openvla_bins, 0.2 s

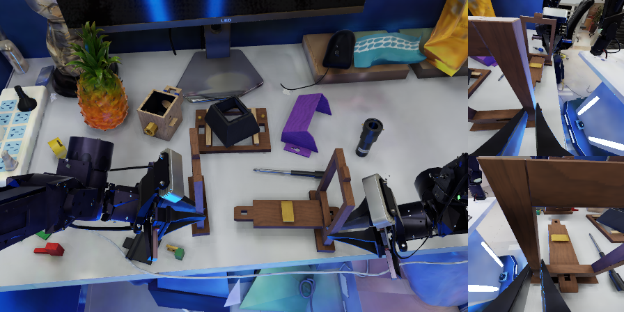R 166 125 601, -94 20 27, 0 -80 60, 12. L -59 91 591, 90 16 40, 14 77 -62, 12. Camera 607, 0 -61 -80

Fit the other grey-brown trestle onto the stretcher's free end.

128 128 128 128 128 128 0 136 135 130 129 132 134 0
